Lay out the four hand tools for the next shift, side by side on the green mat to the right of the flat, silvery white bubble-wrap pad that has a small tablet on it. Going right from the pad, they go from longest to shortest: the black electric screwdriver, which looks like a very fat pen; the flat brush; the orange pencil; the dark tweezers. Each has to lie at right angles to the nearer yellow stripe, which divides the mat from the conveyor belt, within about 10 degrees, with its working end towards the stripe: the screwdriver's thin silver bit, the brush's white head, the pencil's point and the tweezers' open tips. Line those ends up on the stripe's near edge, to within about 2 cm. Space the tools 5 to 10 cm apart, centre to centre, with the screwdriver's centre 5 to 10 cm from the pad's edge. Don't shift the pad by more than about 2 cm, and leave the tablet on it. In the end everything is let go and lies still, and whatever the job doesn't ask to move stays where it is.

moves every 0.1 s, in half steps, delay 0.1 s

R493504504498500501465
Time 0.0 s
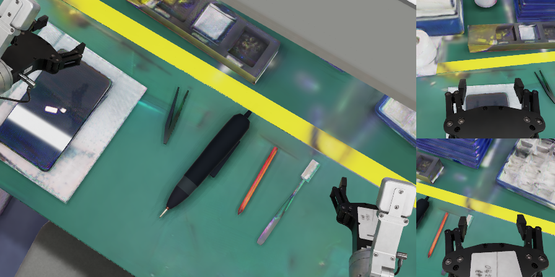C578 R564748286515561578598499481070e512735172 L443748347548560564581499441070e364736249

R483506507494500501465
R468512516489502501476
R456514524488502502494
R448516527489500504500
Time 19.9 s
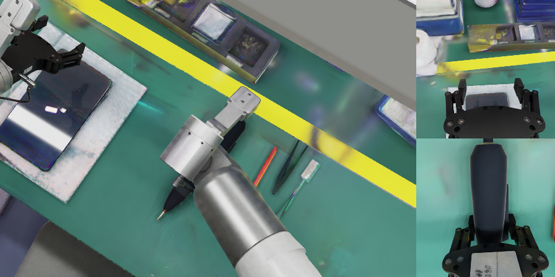C578 R503795304510599513580499440045e537706231 L443748347548560564581499441070e364736249

R496426509502474499490
R489436513503452501490
R487454514504434500490
R487476510502430499490
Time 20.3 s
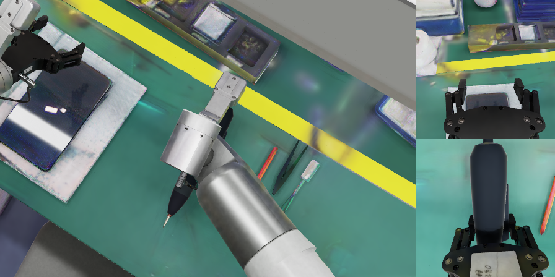C578 R500784305504599516595501470045e540701231 L443748347548560564581499441070e364736249

R487486510501430497490
R489492509501432497490
R489494509502436499490
R489496509500442500490
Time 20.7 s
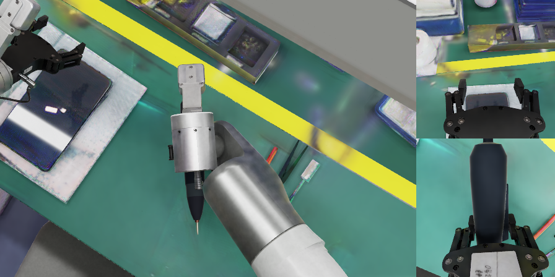C578 R496783306496598517598500521045e542696233 L443748347548560564581499441070e364736249

R490496506499448498490
R489494509502450499490e499444531
R489494509502450499490e496426539
R497492511503448496490
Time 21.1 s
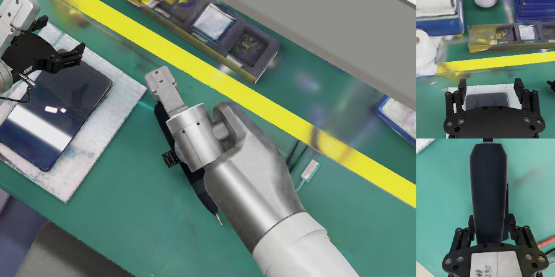C578 R493783306489598514585502552045e541690237 L443748347548560564581499441070e364736249

R495494512503444496490
R491494512503438496490
R491494512503434496490
R491494512501430497490
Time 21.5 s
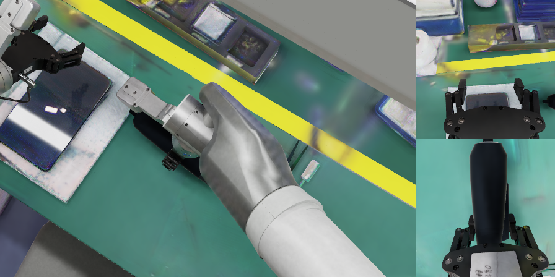C578 R489783307484598508550501587045e537677246 L443748347548560564581499441070e364736249

R491494512501428497490
R489494513503426498490
R486496512502426499490e467496523
R485496511501428497490e469510522
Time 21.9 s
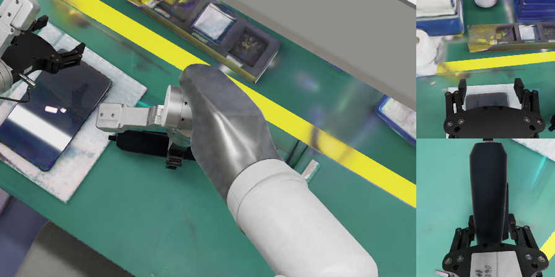C578 R487783308483599499497501600045e529672252 L443748347548560564581499441070e364736249

R480498513503430501490
R475498512501428502490
R483500510500428500490
R483506510500430500490e465530515
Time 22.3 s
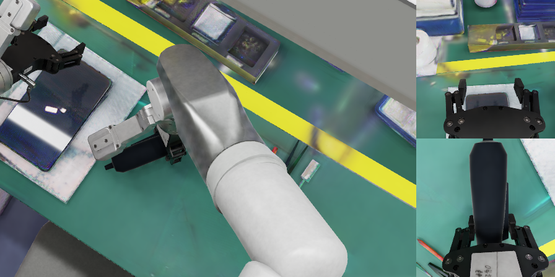C578 R482783309485598490446500584045e522674256 L443748347548560564581499441070e364736249

R485514511502434499490e467538511
R477528508501448502490
R479540507499456503490
R489548504499474503490
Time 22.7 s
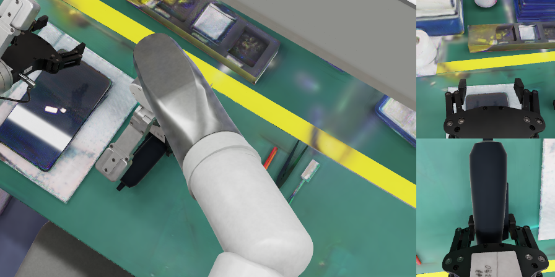C578 R480788311491598485417500555045e515681259 L443748347548560564581499441070e364736249

R497550502500492500490e481554495
R500536500e493544492
R490522499
R495508503
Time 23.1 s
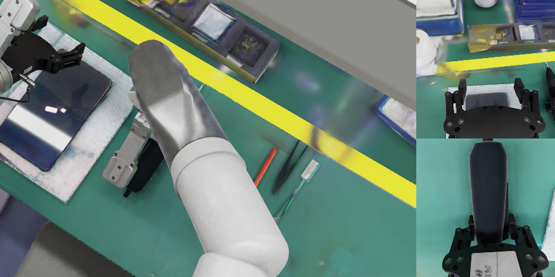C578 R480796310492598485415501552045e511688259 L443748347548560564581499441070e364736249

R497500504
R497500504
R497500504
R497500504
R497500504
R497500504
R497500504
R497500504501500502516
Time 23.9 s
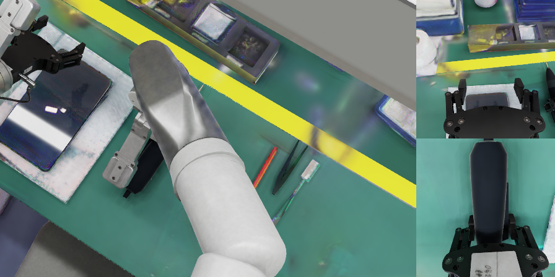C578 R480796310492598484414501552045e510689259 L443748347548560564581499441070e364736249

R497500504501500502516
R497498504501500502514
R497496502
R498480501
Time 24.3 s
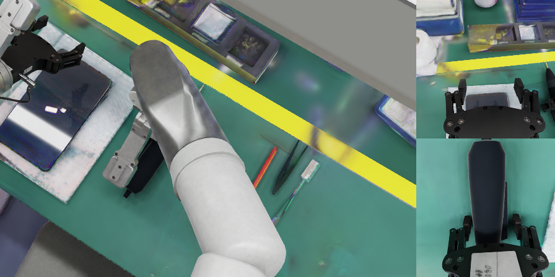C578 R479796311491598485414501552059e511689258 L443748347548560564581499441070e364736249

R498466501e526490493
R512436500e549472489
R515412494
R561428477
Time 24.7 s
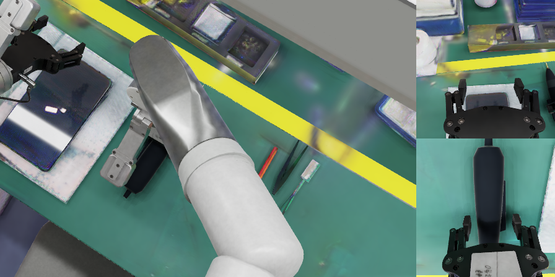C578 R480785309491598484414501552059e519684256 L443748347548560564581499441070e364736249

R600456462
R625482448502500499500
R621492446
R617506443500498500500
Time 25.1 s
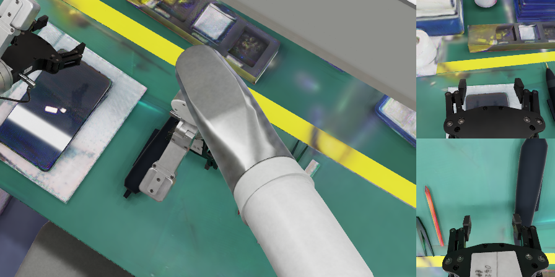C578 R501779301491599486414500551059e534677247 L443748347548560564581499441070e364736249

R615514447
R590528456497500499500
R568538466
R535536480
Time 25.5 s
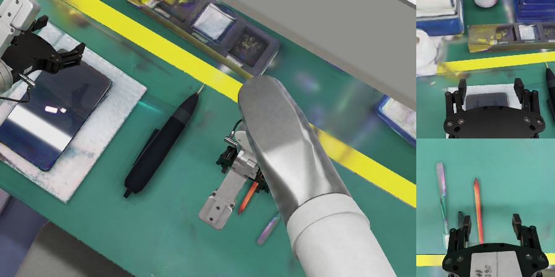C578 R520784293492599486413500549059e543677239 L443748347548560564581499441070e364736249

R519530489
R504516495
R502508495
hold
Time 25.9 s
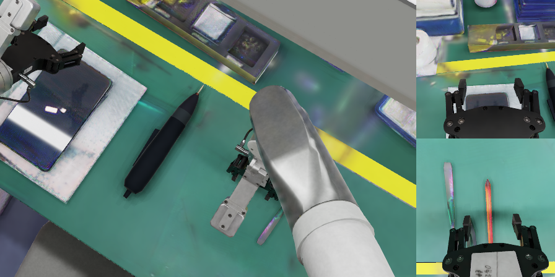C578 R522787292492599485413500550059e544679238 L443748347548560564581499441070e364736249

hold
R502510499500498500467
R503518498500498500467
R503528498500500500477
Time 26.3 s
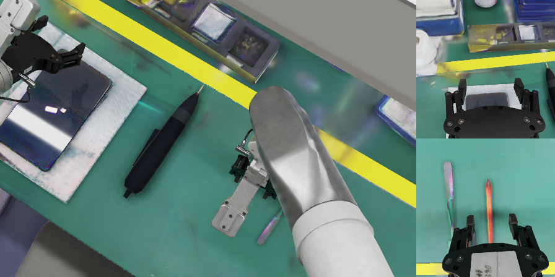C578 R522789292492599485413500549032e543680238 L443748347548560564581499441070e364736249

R503536498500500500494
R501534497
R500530496
R499520498
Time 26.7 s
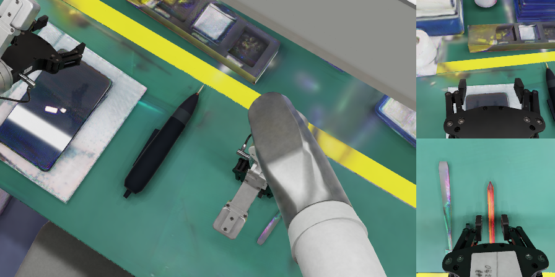C578 R523795292492599486413500549027e542683239 L443748347548560564581499441070e364736249

R501514497
R500510500
R500508500
R500504500
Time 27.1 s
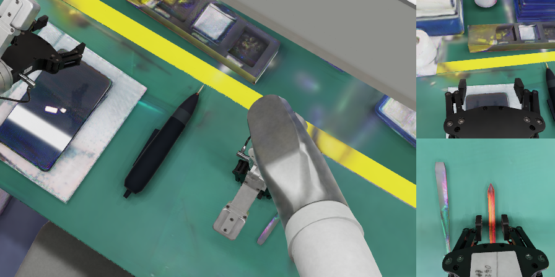C578 R523797292492599485413500549027e541685240 L443748347548560564581499441070e364736249

hold
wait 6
R499506498500500500494
R499510498500500500494
R499508498498500501489
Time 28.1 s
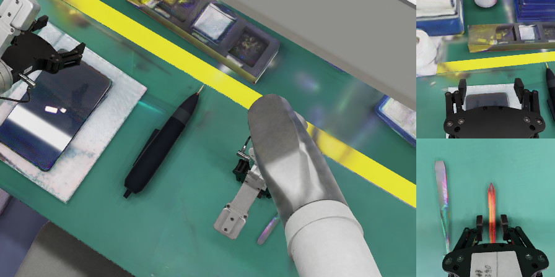C578 R523798292492599486413500549022e541685240 L443748347548560564581499441070e364736249

R498502497498500501489
R496502497500502500490
R498500497500502500492
R502500499500500500494
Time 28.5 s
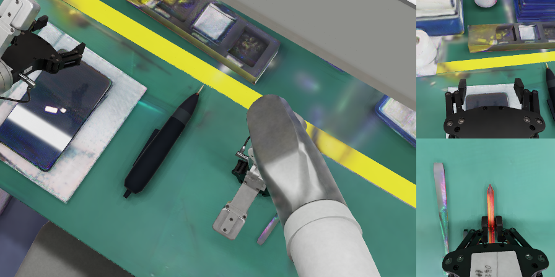C578 R522798291491599485413500550008e541685240 L443748347548560564581499441070e364736249

R502500499500500500495
R502500499500500500495
R502500499500500500495
R500500500500500500504
hold
R500486500
R500474500
